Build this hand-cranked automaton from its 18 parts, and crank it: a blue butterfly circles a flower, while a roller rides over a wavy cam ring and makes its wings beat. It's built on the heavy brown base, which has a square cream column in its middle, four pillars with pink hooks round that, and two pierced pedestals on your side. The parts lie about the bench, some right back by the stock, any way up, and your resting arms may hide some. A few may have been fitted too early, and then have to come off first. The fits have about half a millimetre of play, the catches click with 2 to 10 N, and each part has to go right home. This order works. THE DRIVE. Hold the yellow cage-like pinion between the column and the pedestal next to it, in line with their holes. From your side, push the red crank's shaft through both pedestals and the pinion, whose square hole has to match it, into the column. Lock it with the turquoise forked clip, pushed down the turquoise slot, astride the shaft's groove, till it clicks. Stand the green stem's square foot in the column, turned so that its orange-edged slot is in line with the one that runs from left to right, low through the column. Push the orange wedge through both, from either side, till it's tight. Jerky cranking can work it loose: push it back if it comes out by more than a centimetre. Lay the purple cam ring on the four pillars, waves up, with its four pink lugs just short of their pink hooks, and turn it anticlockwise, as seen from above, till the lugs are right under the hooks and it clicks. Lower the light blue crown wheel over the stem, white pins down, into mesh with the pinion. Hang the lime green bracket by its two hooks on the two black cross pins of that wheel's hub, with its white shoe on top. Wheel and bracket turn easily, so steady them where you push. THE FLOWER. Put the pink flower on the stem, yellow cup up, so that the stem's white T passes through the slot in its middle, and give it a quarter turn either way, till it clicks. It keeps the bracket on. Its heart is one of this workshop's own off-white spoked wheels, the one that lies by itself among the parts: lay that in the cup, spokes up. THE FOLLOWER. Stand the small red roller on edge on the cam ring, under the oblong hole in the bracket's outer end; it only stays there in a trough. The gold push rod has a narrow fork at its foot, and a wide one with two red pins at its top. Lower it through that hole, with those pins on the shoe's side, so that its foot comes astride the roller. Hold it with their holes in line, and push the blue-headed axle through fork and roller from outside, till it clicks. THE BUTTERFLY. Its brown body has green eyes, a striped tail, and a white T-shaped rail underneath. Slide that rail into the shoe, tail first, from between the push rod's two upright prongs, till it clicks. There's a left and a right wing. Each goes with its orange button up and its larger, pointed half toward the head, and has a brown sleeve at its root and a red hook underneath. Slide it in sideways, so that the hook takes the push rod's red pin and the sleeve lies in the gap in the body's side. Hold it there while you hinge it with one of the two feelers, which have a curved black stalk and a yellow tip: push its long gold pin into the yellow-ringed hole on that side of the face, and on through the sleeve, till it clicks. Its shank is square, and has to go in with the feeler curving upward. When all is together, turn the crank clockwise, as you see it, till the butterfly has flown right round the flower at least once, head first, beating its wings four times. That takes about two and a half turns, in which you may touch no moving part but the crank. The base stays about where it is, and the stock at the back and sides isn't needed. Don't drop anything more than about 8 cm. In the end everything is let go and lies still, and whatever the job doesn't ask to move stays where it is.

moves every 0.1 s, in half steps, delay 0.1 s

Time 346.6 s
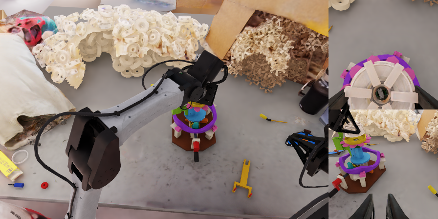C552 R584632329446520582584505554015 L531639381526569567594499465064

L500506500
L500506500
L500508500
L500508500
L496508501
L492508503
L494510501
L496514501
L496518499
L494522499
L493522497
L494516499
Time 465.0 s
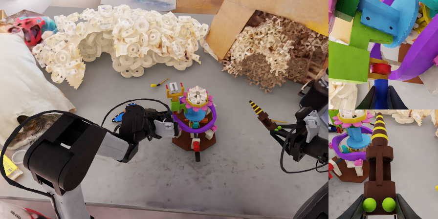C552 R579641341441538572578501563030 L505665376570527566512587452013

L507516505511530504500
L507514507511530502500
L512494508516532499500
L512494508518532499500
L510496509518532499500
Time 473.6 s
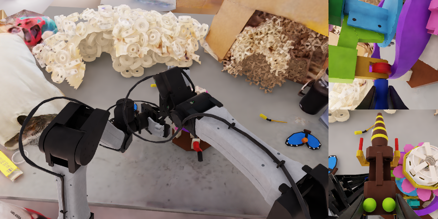C552 R506632366500565576600500500030 L505668380583521551500593462013

R496504503
R496504503
R496506503
R496506503
R497502507
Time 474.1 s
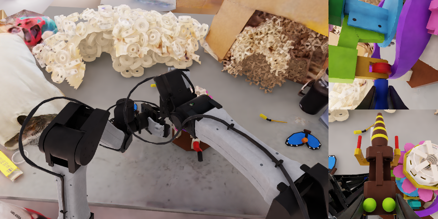C552 R507634367500565576600500500030 L505668380583521551500593462013

R496500511
R496498513
R494498515
R492500513
R488500512
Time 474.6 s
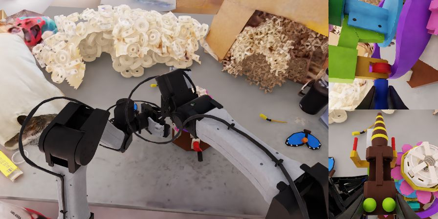C552 R508634367500564577600501499030 L505668380583521551500593462013

R486500511
R486500511
R486500511
R486500511
R487500508
R491502506
R494504503
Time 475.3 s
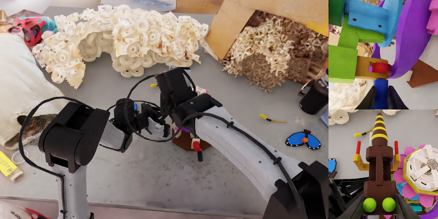C552 R507634369499564577600501500030 L505668380583521551500593462013

hold
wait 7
R500502502
hold
R500504502
R501504504
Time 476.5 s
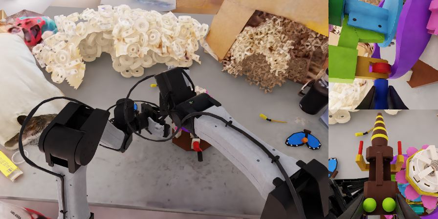C552 R506634369498564577600501501030 L505668380583521551500593462013

R501504504
R501504506
R501502506
R502498510
R504496512
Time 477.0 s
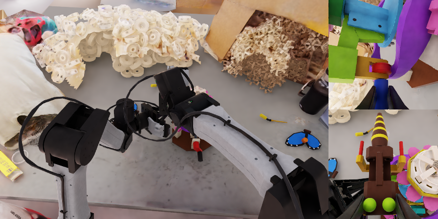C552 R506634370498564577600501501030 L505668380583521551500593462013

R506498509
R505498505
R504498501
R504498501
R504498501
R504498501
R504498501
hold
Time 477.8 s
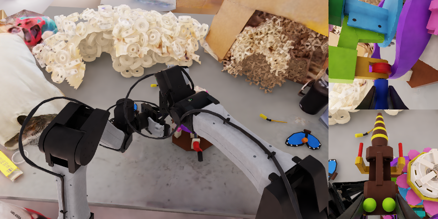C552 R506635371498564577600501501030 L505668380583521551500593462013

hold
hold
hold
R502498502
R501498504
R501500504
R501500506
R501500504
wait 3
R499500506502502500506
R500500510
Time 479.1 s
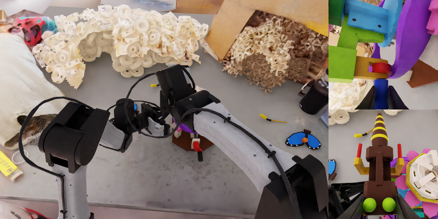C552 R507635371498564576600501501030 L505668380583521551500593462013

R500500512500502500500
R500498514
R500498512
R502498512
R502498512498500500500
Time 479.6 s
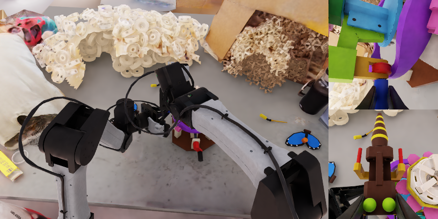C552 R506635374499565576600501500030 L505668380583521551500593462013

R500498512
R500498512
R500498512498502500500
R502498510
R502498512
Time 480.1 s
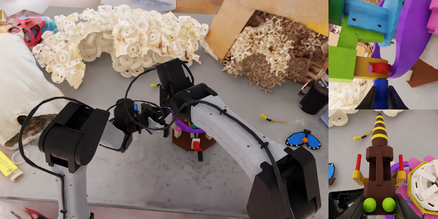C552 R506635376499566575600501500030 L505668380583521551500593462013

R502498510
R502498512498502502500
R502496514 L503502495498502500500
R503494516503504504500 L507504491498504500500
R505492517507504503500 L510506486496506499500
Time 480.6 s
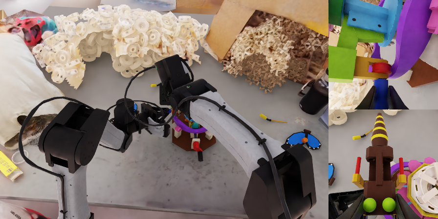C552 R506634377499568574600501500030 L505668380583521551500593462013

R505488519509504505500 L511508482496508499500
R506486523511506504500 L514510477494510499500
R508484525511506504500 L518512473494512499500
R509482529513506506500 L519514468492514499500
R509478531515508506500 L522516464492516499500
R509478531515508506500 L522518464492516499500
R509478531515508506500 L522518464492516499500
R509478531515508506500 L522516464492516499500
R509478531515508506500 L522516464492516499500
R509478531515508506500 L522516464492516499500
R509480531515508506500 L521516466492516499500
R510478523513506504500 L517516471492514499500
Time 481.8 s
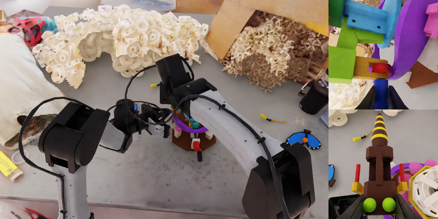C552 R507634378499567574600502500030 L505668379584521551500593462013

R510478523513506504500 L517516471492514499500
R508480521513506504500 L518516473492514499500
R507480519512506502500 L517518471490514500500
R507480519512506502500 L517518471490514500500
R505482517511504502500 L520514472492514499500
R504484513509504503500 L522510474494514499500
R504488512508504501500 L522508474494514499500
R504490510506502501500 L524504476496514499500
R503492506 L525502478498512498500
R503494504504502501500 L527498477500512498500
R502496502502502500500 L527496479500512498500
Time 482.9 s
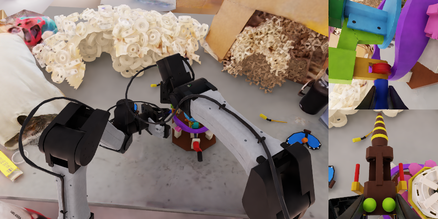C552 R507634378499567574600502500030 L505668379584520551500593463013

R500498500500500500500 L527492479502514498500
R500498500 L527492479502514498500
L527494479502514498500
L527494479502512498500
L527492479502514498500
L527494479502514498500
L527492479502514498500
L527492479502514498500
L527492479502514498500
R500498498500500500490 L522494484502510498490
L516496489500508498490
R499500496 L513496492500506498490
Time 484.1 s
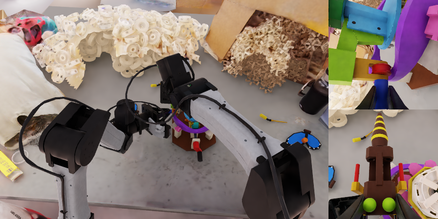C552 R507634378499567574600502500030 L505668379583520551500593463013

L509498494500504500490
R499500496 L504498499500502500490
R499500496 L502500500
R499500496
R499500496
R499500496500500500518 L504500499500502500515
R499500496500500500518 L504500499500502500515
R499502494498500500514 L502498502500502500512
R497514482491496497500 L492498513502494500500
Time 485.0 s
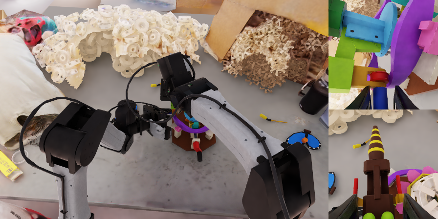C552 R507632381500563577600503498047 L507668377585521548499592462026

R497518480489496498500 L492496513502494500500
R497518480489496498500 L492496513502494500500
R497516482491496497500 L492496513502494500500
R497514484492496499500 L492496513502494500500
R498510488494498501500 L494496513502494500500
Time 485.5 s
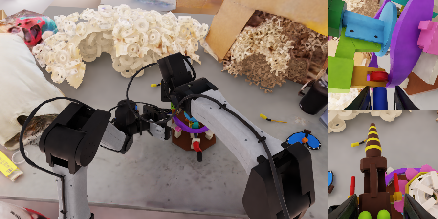C552 R508633379500565576600502498047 L507668377585521548499592462026

R496506490 L494496513502494500500
R497504494 L494496513502494500500
R497502496 L496496511
L497498507
L497500505
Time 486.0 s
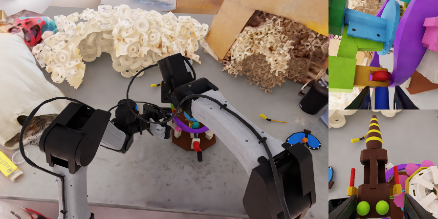C552 R508634378499567574600503498047 L507668378585520549500593462026

L496502503
hold
hold
hold
L500504498
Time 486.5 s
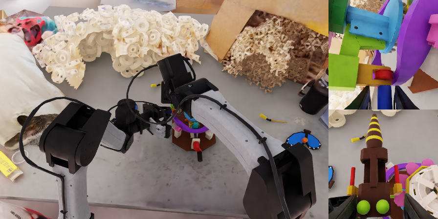C552 R508634378499567574600503498047 L506667378584520550500593463026

L500504498
L500504498
R496490488500498500500 L482502491
R492480477 L464500482498498500500
R493464461 L440492469
R497454448 L426474460498500498500
R533458464500510498500 L443454489490496491500
R568466484500520498500 L468452515480496487500
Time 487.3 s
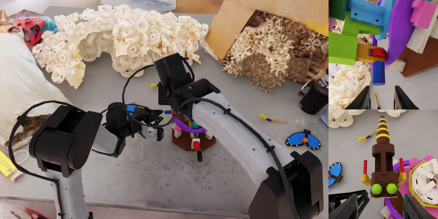C552 R505627371496566575600505501047 L496666375582520553503592461026

R573482500498522498500 L489468522478498488500
R586498516498526498481 L494480527471496487510
R591504523500528498481 L490484526469494487510
R598504530502530500490 L489482532467492485505
R577506522502524500500 L492486524476494488500
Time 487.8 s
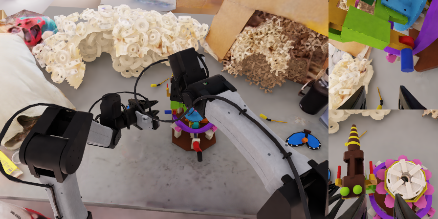C552 R519626373505567574599506488029 L494660382581521555512585450035

R577510522502524500500 L489490522474494488500
R579512523504526501500 L490496524469492487500
R592512527506528501500 L485494533467490485500
R577508524506524501500 L488498526474492490500
R577508522506524499500 L486508525472492489500
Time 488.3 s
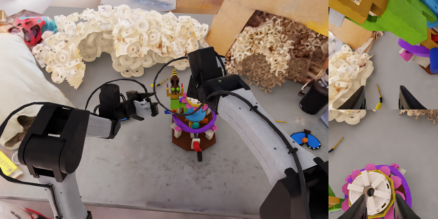C552 R534630377516567573596507473029 L493656388580520556522578441035

R577510522506524501500 L486518527468490489500
R591518523506528501500 L484516535465488488500
R576514520506524499500 L486514527472490490500
R576518516506524499500 L484516527472490489500
R578522515506524499500 L483520529470488489500
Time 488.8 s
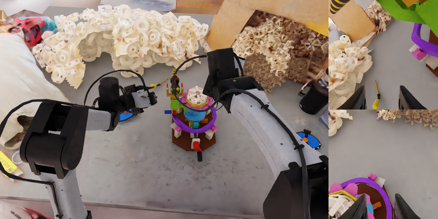C552 R547632379524565572592509461029 L492655393579522558530567433035

R592530515504528501500 L482520536467488487500
R579522513504524499500 L484518527474490490500
R577524511504524499500 L484520527474490488500
R577534509504522499500 L483524529471488487500
R590544507504526499500 L480524536469486485500
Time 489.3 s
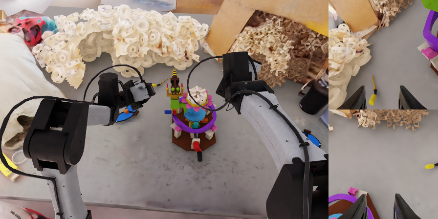C552 R560636380532564570586511450029 L490656399577524559540555426035

R576534508502522500500 L482520527474488490500
R576532506504522499500 L482522527474488490500
R576536504504522499500 L483524529474488488500
R589552497502526500500 L478530536469486485500
R575544500500522498500 L480530526474488488500
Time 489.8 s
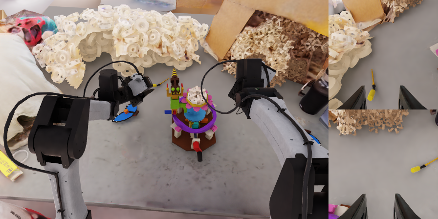C552 R574641378540564566579513440029 L488657405574526562549541423035

R573542498502522498500 L480532526474488488500
R574546496502522498500 L480532528474488488500
R587558487502526500500 L478536536471486487500
R575548489500522498500 L480532528476488490500
R573548488502522498500 L480538524476488488500
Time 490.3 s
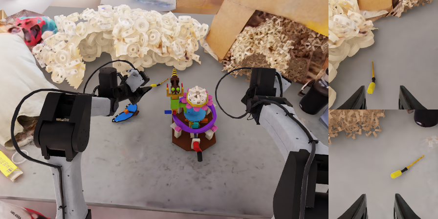C552 R587648375548563561570515430029 L485661411572528563558527423035

R572548484502522498500 L480542526475488486500
R582556478502526500500 L477548534473486484500
R570546482500522500500 L478538526478488489500
R569548478502522498500 L480542524478488489500
R569552474502522498500 L480546524480488487500
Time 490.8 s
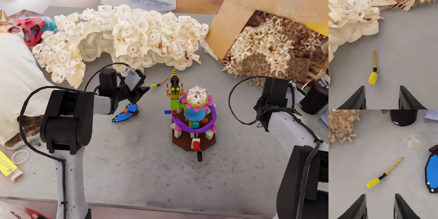C552 R598654371554562557562517423029 L482667415570531565565512425035

R577560463502526498500 L479556530477486486500
R566548473502522498500 L479552522480490489500
R564546469502522498500 L499542531487492492500
R563550467502522498500 L519532539493496495500
R562554461502522498500 L530532544495496495500
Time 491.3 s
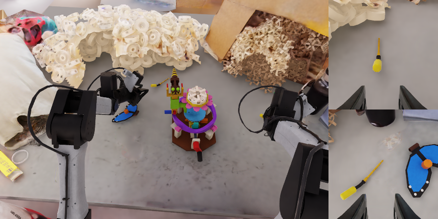C552 R608661365560561552553519417029 L480675421568533566570500428035

R565560453500524498500 L523532527493498497500
R559556454502522498500 L517526507
R546540470502516498500 L508512501
R542538473502516498500 L503506504
R539536477502514498500 L502506502
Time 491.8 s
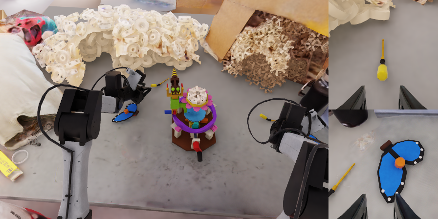C552 R616668357564561546544520412029 L483678424567533566571497429035

R538542475500514498500 L502506502
R539544481498512498500 L502508502
R537538492498508498500 L502510500
R532532499498506498500 L502510498
R529530501496504499500 L501508496
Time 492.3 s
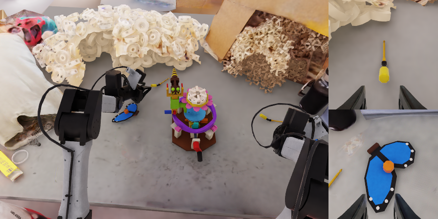C552 R621673354567560544540521411029 L483678425567533566571497429035

R527528504 L502504498
R529526505
R532522509
R528516511
R524510510
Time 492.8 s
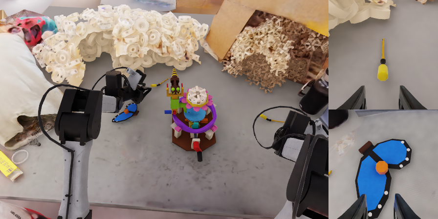C552 R623676354567561542538520410029 L483679425567534566571497429035

R518508509
R517508507
R517510507
R517510505
R515508504
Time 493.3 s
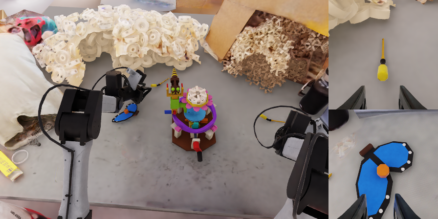C552 R624677355567561542539520410029 L483679425567534566570497429035

R508504501
R504500501
hold
hold
hold
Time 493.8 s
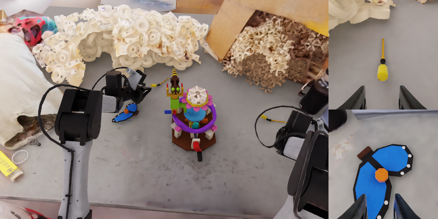C552 R625677355567561542539520410029 L483679425567534566570497429035

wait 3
R513512506 L512508510
R524520512500502500500 L521512519498502502500
R529524513 L526516524
R524520512 L524512520
R518512513 L515510516
R516506513 L509508515
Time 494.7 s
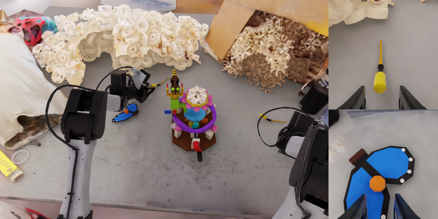C552 R630682357568561541537519409029 L488681428568534564569497428035

R512504510 L504504513
R509506507 L506504513
R509508507 L510504512
R512510508 L513504514
R509508507 L510504511
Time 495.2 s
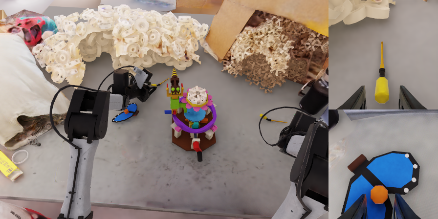C552 R632684359568561541538519409029 L490683430568535565569498428035

R505504505 L505502507
L501500506
L499498504
L499498504
hold
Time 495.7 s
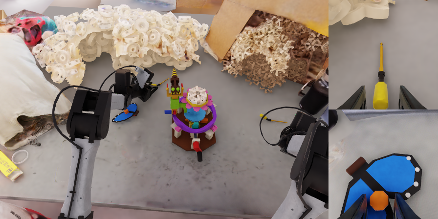C552 R633684359568561541538520409029 L490683431568535565569498428035

R500500500500500500471 L498500502500500498464
R500500500500500500471 L500500502500500498464
R500502500500500500485 L500500500500500498485
R500500500500500500485 L500500500500500498489
R500500500500500500485 L500500500500500500489
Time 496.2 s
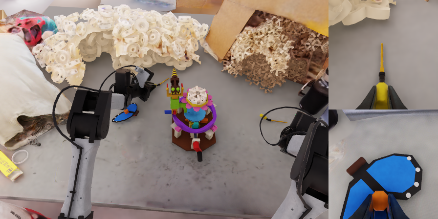C552 R633684359568561542538520410016 L490683431568535565570497428012

L500500500500500500489
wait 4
R500482500 L498474498
R500466500 L498446498
R496454503500498500490 L489424484500494502490
R493444505500496500490 L479400469503488506490
R489438508500494498490 L474386464505484505490
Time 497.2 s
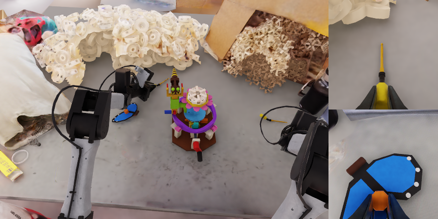C552 R633683359567562541538519409016 L489682429566538565571496430012

R482438523498486498490 L471374460511480506490
R473446533494478501490 L468378455513478508490
R464454540490470502490 L466396445512476508490
R453460544490466502490 L470400440514474510490
R446460543488464502490 L471402438514474510490
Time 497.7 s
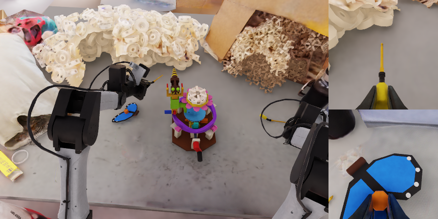C552 R631677365562564546547516413016 L484667419556540572579501439012

R448460543490464502490 L473400438516474510490
R448456541490464502490 L473400436517474507490
R448454541490462502490 L472404432515472508490
R445456538490462502490 L474412429515474508490
R441456536490462502490 L476416427513472508490
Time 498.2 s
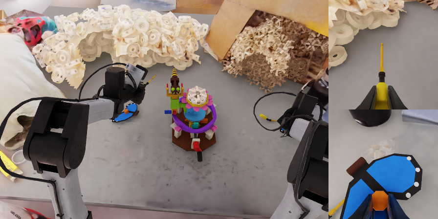C552 R623674373550568553564511424016 L480655405543540581586509450012

R439458535492462501490 L477424421512472508490
R439458533492462501490 L476432419510472509490
R438456531492462501490 L476440417508472509490
R438454529492462501490 L476444415508470509490
R436454529492462503490 L475450413506470509490
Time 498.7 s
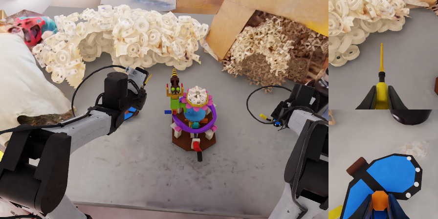C552 R614670380537572558579509439016 L480644391530538588591516462012

R433456525492462503490 L479454410506468509490
R431458522494460503490 L479458410506466509490
R430462518492460503490 L479464410506466511490
R428462516492460503490 L479468410504464512490
R428454516494460501490 L479470410504462512490
